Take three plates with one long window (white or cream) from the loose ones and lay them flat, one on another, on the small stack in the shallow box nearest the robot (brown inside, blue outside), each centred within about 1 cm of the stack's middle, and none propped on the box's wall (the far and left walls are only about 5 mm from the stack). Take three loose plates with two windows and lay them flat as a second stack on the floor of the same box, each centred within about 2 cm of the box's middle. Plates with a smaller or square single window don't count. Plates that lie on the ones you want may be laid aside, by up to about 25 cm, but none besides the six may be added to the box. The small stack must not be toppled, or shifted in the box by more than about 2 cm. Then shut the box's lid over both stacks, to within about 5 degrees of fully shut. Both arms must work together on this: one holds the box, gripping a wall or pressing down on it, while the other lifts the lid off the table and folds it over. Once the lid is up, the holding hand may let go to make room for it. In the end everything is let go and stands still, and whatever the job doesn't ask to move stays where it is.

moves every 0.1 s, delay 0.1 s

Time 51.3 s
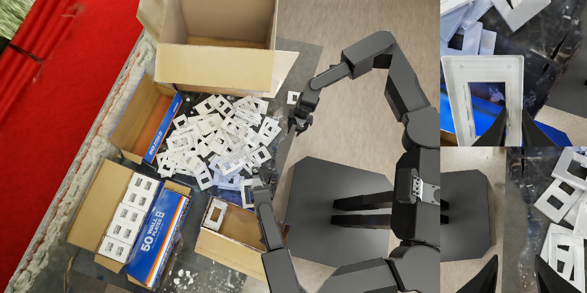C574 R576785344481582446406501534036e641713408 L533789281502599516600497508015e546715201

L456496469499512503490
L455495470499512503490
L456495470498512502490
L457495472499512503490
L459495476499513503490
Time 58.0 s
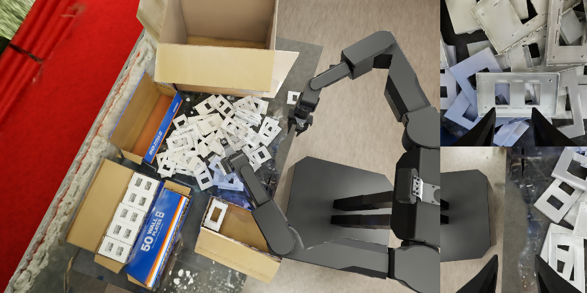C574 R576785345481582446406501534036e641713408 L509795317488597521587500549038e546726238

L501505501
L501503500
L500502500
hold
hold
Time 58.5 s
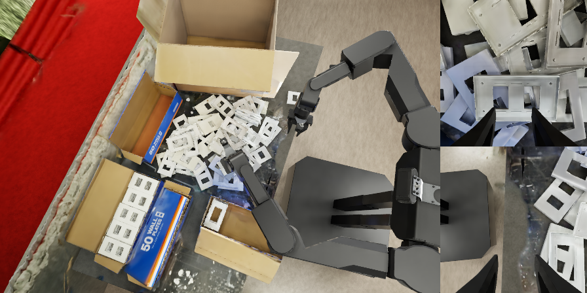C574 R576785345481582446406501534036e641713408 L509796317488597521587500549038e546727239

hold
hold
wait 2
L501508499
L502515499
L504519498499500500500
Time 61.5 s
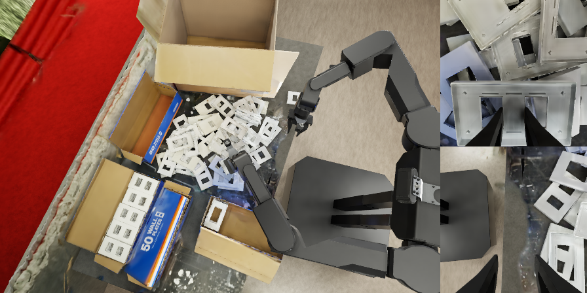C574 R576785345481582446406501534036e641713408 L512799316489598519588501548022e547729238

L498470477503510501490
L502483468502514500490
L502487463502515500490
L498487470501510501490e499496466
L499490470501510501490e500496468
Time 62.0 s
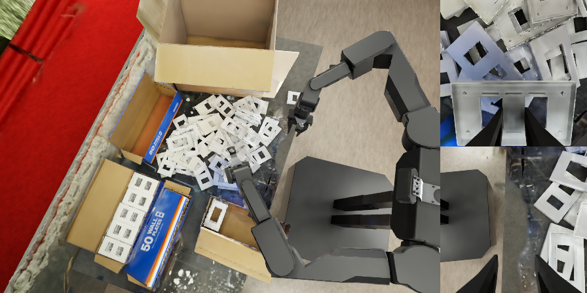C574 R576785345481582446406501534036e641713408 L513791301493597522596501527022e544724220

L504491471503513500490
L502494467501510500490
L499495463501510501490
L504495464501514501490
L501494467500511501490
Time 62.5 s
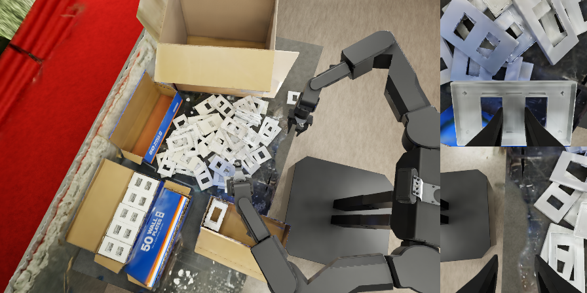C574 R576785345481582446406501534036e641713408 L517790290500597525600499505022e545722208

L498492465500510501490
L499491465501513502490e506494471
L498492466501510502490e506496473
L499492467502509501490
L504495466501514500490
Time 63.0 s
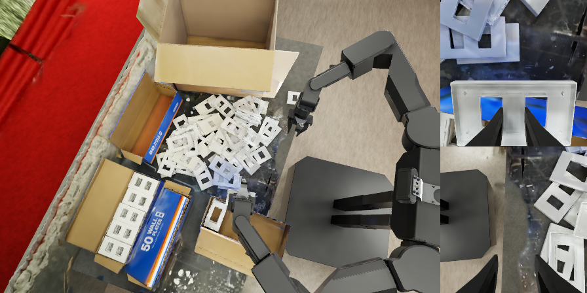C574 R576785345481582446406501534036e641713408 L519790274505597524598500482022e547720197

L502495470501510500490
L498494467501506501490
L500494463501507501490
L499493467501504502490
L499496472
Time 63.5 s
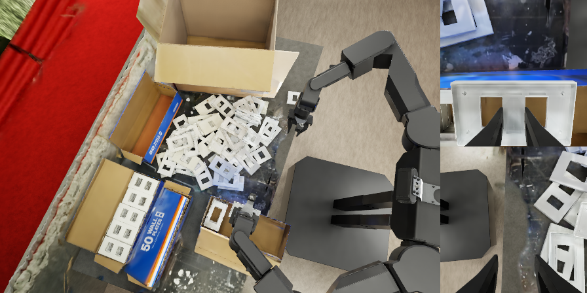C574 R576785344481582446406501534036e641713408 L522790258510597523593498464022e550718187

L503498474
L504514478
L502528484
L503523494e506521497
L498521496e504520501
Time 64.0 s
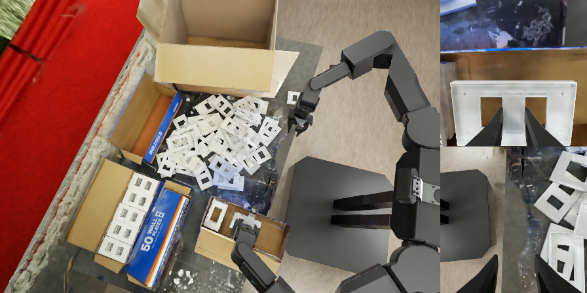C574 R576785344481582446406501534036e641713408 L524798248510597523593500462022e554721180

L493519502
L496520504
L498517504
L497511503
L495508503
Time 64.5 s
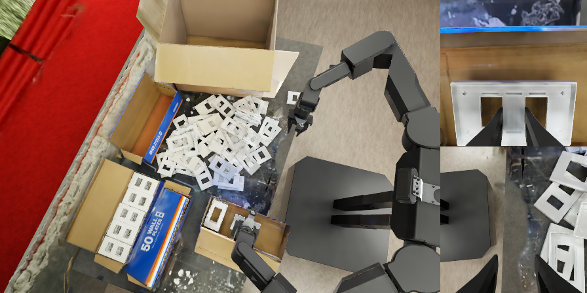C574 R576785344481582446406501534036e641713408 L524809247510597523593499462022e555729182

L495506503
L496506503
L496505503
L496504503
L496505503
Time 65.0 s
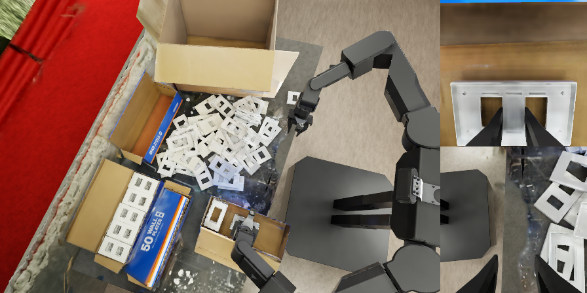C574 R576785344481582446406501534036e641713408 L524813247510597523593500463022e555731183

L496504503
L497501503
L496498503
L496497503
L496497503
L496497503
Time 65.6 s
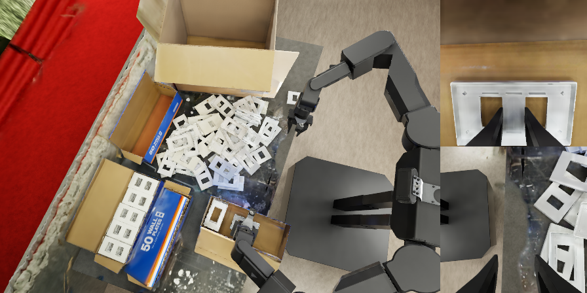C574 R576785344481582446406501534036e641713408 L524815247510597523593500463022e555732184

L497498502
L498499502
hold
hold
hold
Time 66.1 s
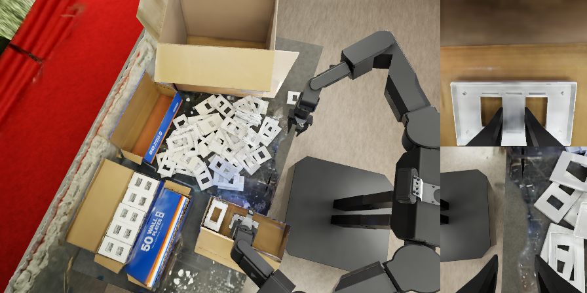C574 R576785344481582446406501534036e641713408 L523814248509597524593500463022e555732184

hold
L500500500500500500518
L500500500500500500518
L500500500500500500514
hold
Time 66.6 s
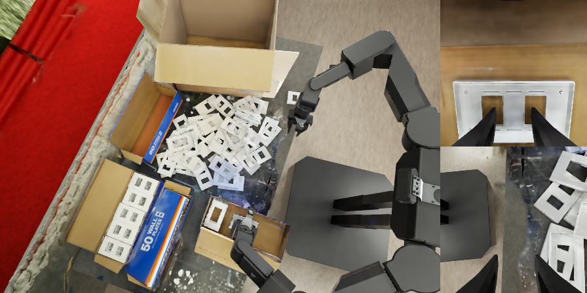C574 R576785344481582446406501534036e641713408 L523814248509597524593500463037e555732184

hold
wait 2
L500486500
L500473500
L498453500
L496440497
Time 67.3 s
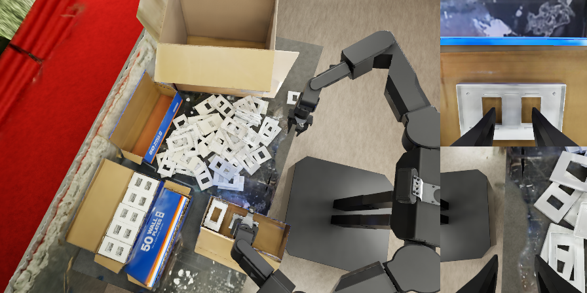C574 R576785344481582446406501534036e641713408 L524809250511596524593498464038e555730183

L496446499500501503500
L501460506499501502500
L508478516499494502500
L508486521499488504500
L515493527500489503500
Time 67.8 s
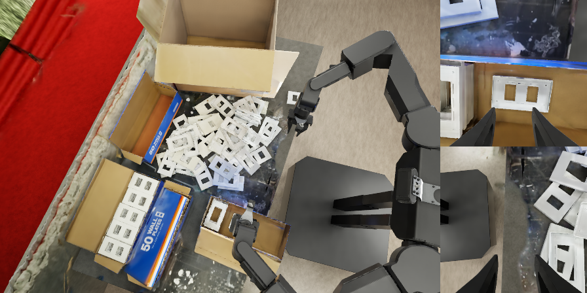C574 R576785344481582446406501534036e641713408 L521789255504597525597503474038e554721181

L516497532500488503500e500515507
L517501526501494501500e500516507
L521502534503495500500
L513500534501489503500
L514498530501494502500
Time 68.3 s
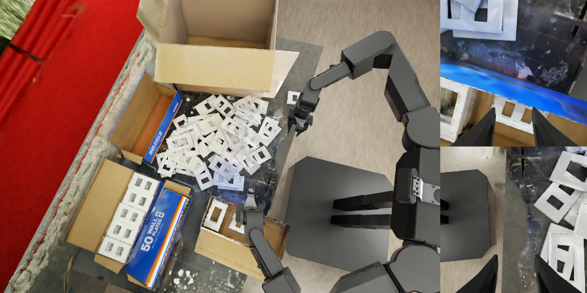C574 R576785344481582446406501534036e641713408 L523788268490597523600510502038e553726185

L518500533501494501500
L512500534501488503500
L514500530501494502500
L518500533501494501500
L511500532501488503500
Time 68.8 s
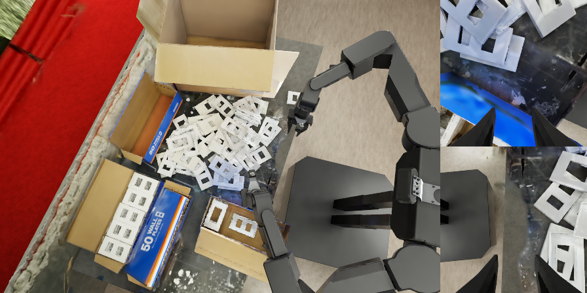C574 R576785344481582446406501534036e641713408 L526788281483596521597514518038e551732195

L515501530502493501500e493501526
L518501532501494501500e493499531
L510500529498489504500
L510497530500493503500
L513501532500494502500
